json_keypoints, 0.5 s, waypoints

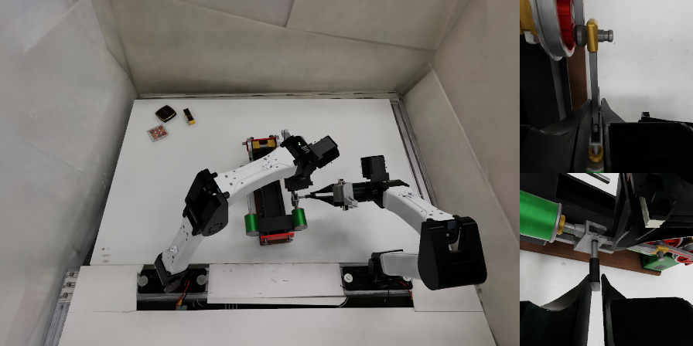R 224 -128 132, 2 97 -23, 86 10 50, 11. L 255 -64 136, 40 3 -92, 12 -99 2, 10. Camera -178 44 953, 51 0 -86, -1 -100 0
{"right": {"points": [221.9, -244.6, 159.5, 211.1, -129.4, 124.2, 237.5, -126.3, 139.4]}, "left": {"points": [206.5, -67.4, 246.2, 256.4, -78.5, 136.6, 252.9, -48.6, 136.1]}}

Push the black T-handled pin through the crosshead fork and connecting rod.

{"right": {"points": [222.7, -244.8, 158.9, 216.7, -129.0, 126.6, 233.9, -127.0, 136.6]}, "left": {"points": [207.3, -68.8, 246.5, 256.1, -75.4, 136.4, 253.2, -51.7, 136.3]}}
